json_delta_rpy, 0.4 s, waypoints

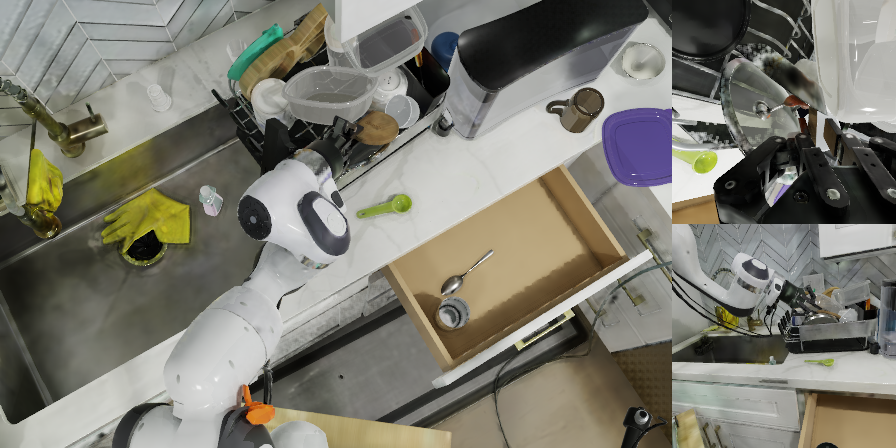R 650 -5 415, 68 -37 -63, 65 -9 76, 23. Camera 151 -42 1692, 25 4 -97, 15 -99 0

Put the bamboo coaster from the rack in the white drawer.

{"arm": {"position": {"x": -1.1, "y": -1.2, "z": -0.7}, "rotation": {"roll": -0.3, "pitch": 0.0, "yaw": -0.1}}}
